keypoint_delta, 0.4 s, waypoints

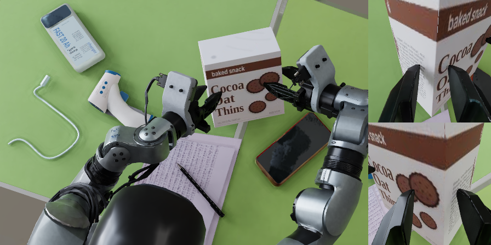R 173 832 220, -69 56 45, 69 33 65, 41. L 50 841 195, 61 48 63, 79 -41 -45, 28. Camera 966, 0 99 16, 100 0 0

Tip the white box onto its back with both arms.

R445518482521484557526505512 L459514541528471467553494456
